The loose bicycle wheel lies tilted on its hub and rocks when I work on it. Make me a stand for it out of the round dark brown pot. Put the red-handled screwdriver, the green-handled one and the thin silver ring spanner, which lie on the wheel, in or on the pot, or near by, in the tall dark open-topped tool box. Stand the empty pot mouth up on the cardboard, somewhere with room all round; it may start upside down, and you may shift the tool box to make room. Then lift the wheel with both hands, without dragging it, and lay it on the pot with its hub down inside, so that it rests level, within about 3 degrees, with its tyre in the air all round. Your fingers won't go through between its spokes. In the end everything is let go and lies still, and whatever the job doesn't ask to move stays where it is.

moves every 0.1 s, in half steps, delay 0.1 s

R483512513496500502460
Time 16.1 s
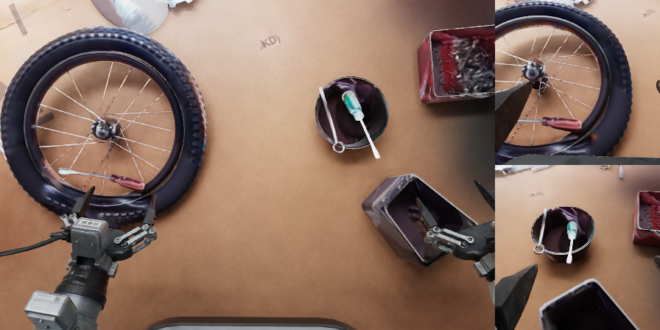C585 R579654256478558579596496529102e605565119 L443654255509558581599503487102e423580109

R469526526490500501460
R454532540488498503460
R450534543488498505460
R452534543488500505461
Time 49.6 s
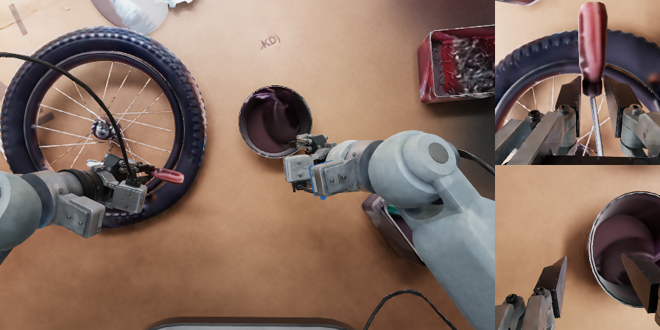C585 R517681268458590515483476596052e598601183 L452675264539589524476535410020e381585169

R499446486501512522500 L580492508
R499448484501512522500 L580492508
R497452488501512522500 L580494508
R495456486501512522500 L582492508
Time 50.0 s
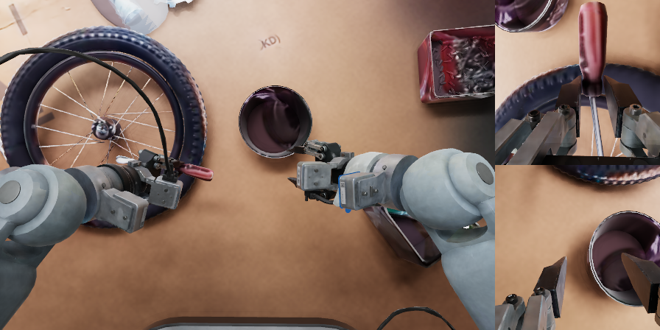C585 R516671265446582519495474597052e601599174 L466674266539589524476535410020e388593174

R495458488501512522500 L582492508
R490470493501512522500 L576492508
R486482497501512520500 L564494507
R484490497499510516500 L552498505
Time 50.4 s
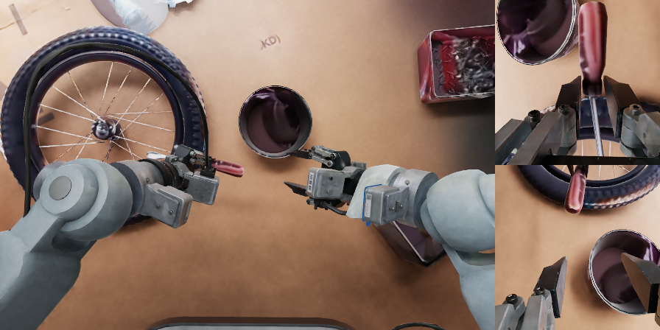C585 R514664263436572524507474596052e602598165 L481673268539589525476536410020e395599179

R488494497499508512500 L542500504
R494494502500506508500 L528500502
R492496502499506510500 L522500501
R488496503501506514500 L522502501
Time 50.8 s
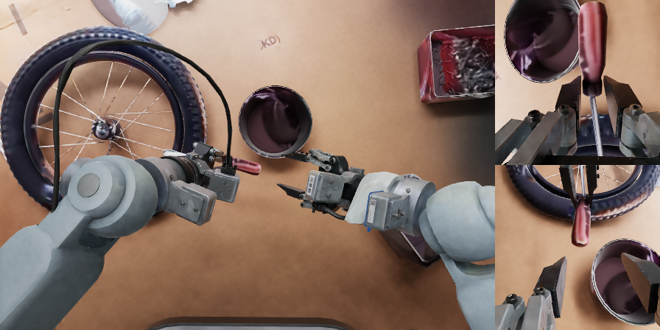C585 R511662262431567527514476596052e600599161 L488672269539589525476536410020e400602182

R488498501499506512500 L524500501
R492500502499506510500 L518502499
R492496504501506510500 L516502501
R494500500500504506500 L514502501
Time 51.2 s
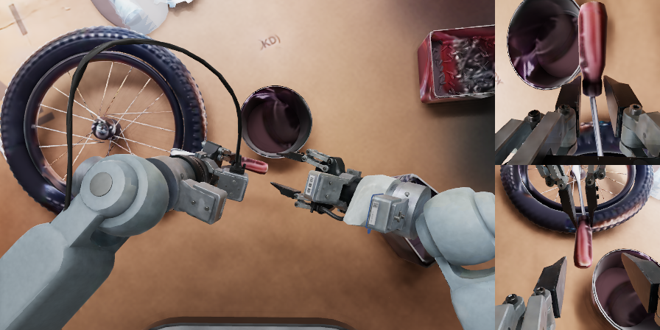C585 R508662263427561530520477595052e597599159 L491672269539589525476536410020e402603183

R494498502500506508500 L510500501
R490494503499506510500 L504502498
R494500500500504506500 L502502498
hold
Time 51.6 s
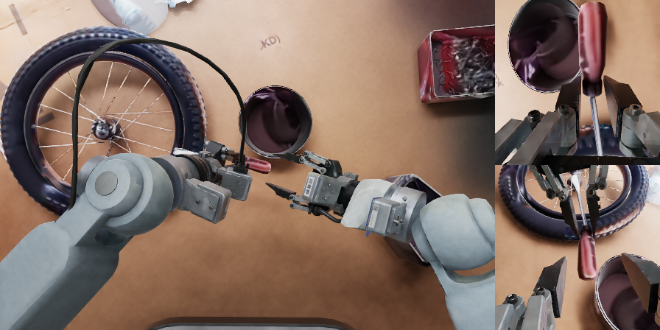C585 R506662262425558532524478595052e595600156 L492672270539589525476536410020e403604183

L504502498
R502498502 L504500498
R502498502
hold
